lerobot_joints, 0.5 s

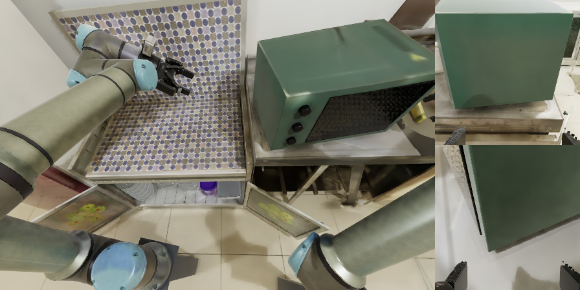R joints 44 -54 53 -61 -61 44, 620 -568 273, 8 64 -77, 99 -12 0, 88. L joints 90 -86 99 -117 -147 -105, 543 220 388, 12 -84 -53, -99 -15 0, 88. Camera 71 1 752, 54 19 -82, 19 -98 -9
{"right_j1.pos": 43.8, "right_j2.pos": -54.2, "right_j3.pos": 53.1, "right_j4.pos": -61.3, "right_j5.pos": -60.7, "right_j6.pos": 44.0, "right_grip.pos": 100, "left_j1.pos": 90.2, "left_j2.pos": -86.0, "left_j3.pos": 99.0, "left_j4.pos": -116.7, "left_j5.pos": -147.0, "left_j6.pos": -104.9, "left_grip.pos": 100}

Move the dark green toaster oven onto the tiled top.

{"right_j1.pos": 46.4, "right_j2.pos": -50.0, "right_j3.pos": 48.5, "right_j4.pos": -59.0, "right_j5.pos": -62.6, "right_j6.pos": 40.0, "right_grip.pos": 100, "left_j1.pos": 89.7, "left_j2.pos": -85.6, "left_j3.pos": 99.4, "left_j4.pos": -118.2, "left_j5.pos": -146.9, "left_j6.pos": -105.8, "left_grip.pos": 100}
